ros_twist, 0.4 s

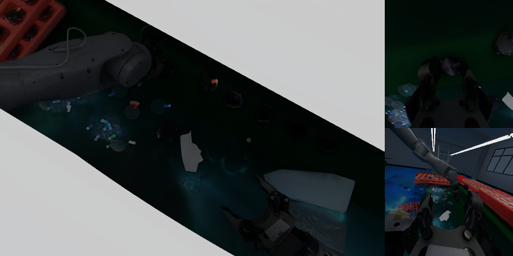R 324 -129 251, 21 94 26, 95 -26 17, 78. L 542 192 15, 42 -7 -90, -16 -99 0, 52. Camera 249 -72 933, 20 11 -97, 51 -86 0

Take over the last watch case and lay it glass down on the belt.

right_twist: {linear: {x: 0.000, y: 0.000, z: 0.000}, angular: {x: 0.00, y: 0.00, z: 0.00}}
right_gripper: {position: 0.079}
left_twist: {linear: {x: -0.002, y: 0.000, z: -0.003}, angular: {x: 0.00, y: 0.00, z: 0.00}}
left_gripper: {position: 0.071}
